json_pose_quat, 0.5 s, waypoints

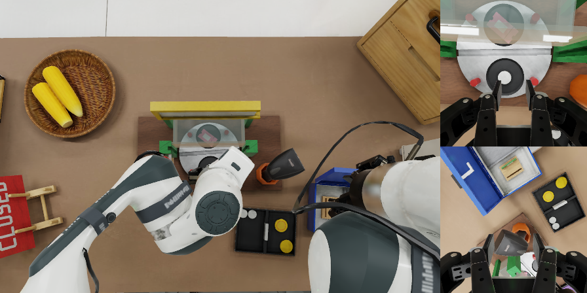R 466 -224 303, 0 0 -100, -80 60 0, 52. L 525 30 94, 25 3 -97, 4 -100 -2, 37. Camera 484 11 870, 13 1 -99, -1 -100 -1
{"right": {"position": [0.466, -0.224, 0.303], "rotation": [0.001, -0.448, 0.894, 0.002], "gripper": 0.052}, "left": {"position": [0.525, 0.030, 0.094], "rotation": [0.010, -0.992, -0.020, -0.125], "gripper": 0.037}}

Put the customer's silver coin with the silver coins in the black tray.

{"right": {"position": [0.466, -0.223, 0.303]}, "left": {"position": [0.530, 0.047, 0.105], "rotation": [0.013, -1.000, -0.027, -0.001], "gripper": 0.043}}
